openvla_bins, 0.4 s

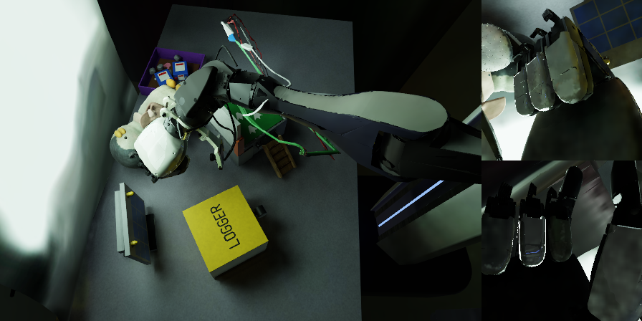R 67 -560 795, -23 26 94, 85 53 6, 35, tips 41 102 69, 45 43 74, 24 75 5, 38 73 -10, 51 70 -25. L -151 -26 689, -33 -23 92, -71 70 -8, 17, tips 35 -90 73, 37 -46 76, 22 -73 12, 37 -72 -1, 51 -71 -14. Camera 678, 0 -46 -89

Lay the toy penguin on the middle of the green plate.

128 128 128 128 128 128 106 128 128 128 128 128 128 128 128 128 128 128 128 128 128 128 126 117 125 132 133 133 0 128 128 128 128 128 128 128 128 128 128 128 128 128 128 128
